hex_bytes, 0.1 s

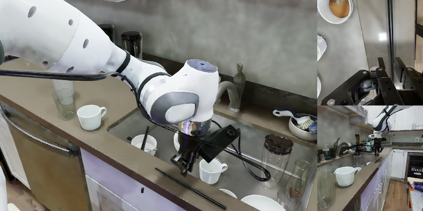R 83 570 547, -4 100 4, -70 0 -71, 22. Camera 623, 0 53 85, 100 0 0

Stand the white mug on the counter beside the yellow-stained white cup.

7EC7887D77FF7F78EABDE
